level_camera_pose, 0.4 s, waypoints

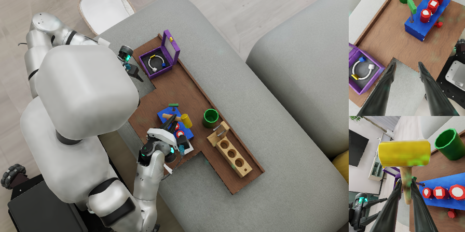R 3 951 291, 47 30 83, 38 78 -49, 13. L -121 984 422, 64 73 -25, -40 4 -92, 36. Camera 1145, 0 95 30, 100 0 0
R501738323547530583538578451013 L470746355564573475460504408036

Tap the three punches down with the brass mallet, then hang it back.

R511741315565527571557545431000
